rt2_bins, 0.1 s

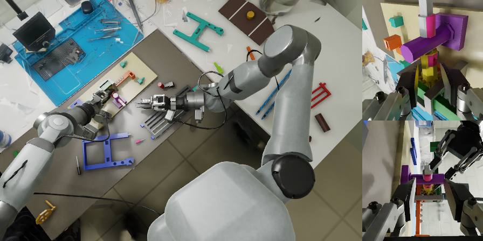R 473 -16 61, 54 84 -2, 4 0 100, 37. L 563 50 66, 40 -62 -67, -14 69 -71, 26. Camera 98 34 1074, 22 -14 -96, -55 -84 0

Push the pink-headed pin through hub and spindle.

0 128 119 136 134 146 127 128 124 133 133 128 129 128 188
